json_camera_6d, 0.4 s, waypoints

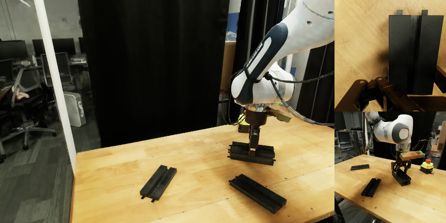R 327 146 831, 3 94 35, -33 34 -88, 64. Camera 480, -3 -93 -35
{"arm": {"position": [0.327, 0.146, 0.831], "rotation": [0.944, 0.090, -0.317, -0.328, 0.339, -0.882], "gripper": 0.064}}

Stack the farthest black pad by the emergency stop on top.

{"arm": {"position": [0.326, 0.146, 0.831], "rotation": [0.945, 0.088, -0.314, -0.325, 0.339, -0.883], "gripper": 0.084}}
